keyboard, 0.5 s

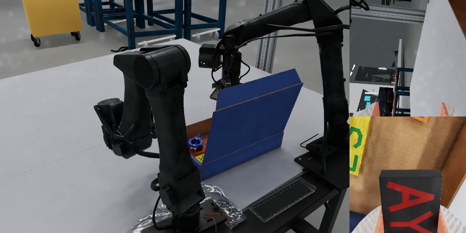R 178 521 925, 3 100 0, -77 3 64, 40. L -47 479 818, 62 5 78, 6 99 -12, 47. Camera 625, 0 51 86, 100 0 0

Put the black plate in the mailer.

R> d1 f2 s15 l1 x11 L> x1
